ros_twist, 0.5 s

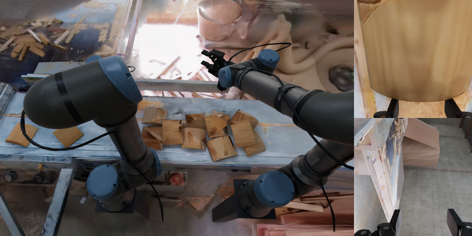R 560 -61 364, 58 81 -4, -5 8 100, 63. L 444 328 120, 0 -21 -98, 100 0 0, 60. Camera -158 44 1037, 50 1 -86, 4 -100 1

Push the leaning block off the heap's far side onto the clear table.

right_twist: {linear: {x: 0.000, y: 0.000, z: 0.000}, angular: {x: 0.00, y: 0.00, z: 0.00}}
right_gripper: {position: 0.062}
left_twist: {linear: {x: 0.001, y: 0.058, z: 0.001}, angular: {x: 0.00, y: 0.00, z: 0.00}}
left_gripper: {position: 0.060}
